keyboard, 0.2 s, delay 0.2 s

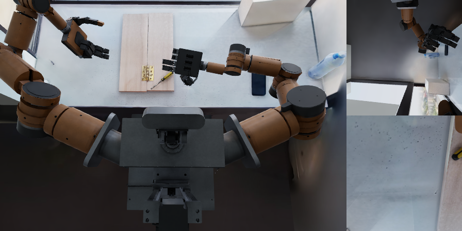R 35 1120 527, -4 97 25, 68 20 -70, 91, tips -97 -65 156, -132 -159 152, -109 -180 149, -37 -90 42, -19 -109 35. L -354 1009 666, 98 -10 17, 19 72 -67, 151, tips -95 46 167, -180 205 118, -157 230 114, -37 91 42, -19 109 35. Camera 1267, 1 97 23, 100 -1 0

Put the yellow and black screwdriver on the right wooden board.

R> d1 x1
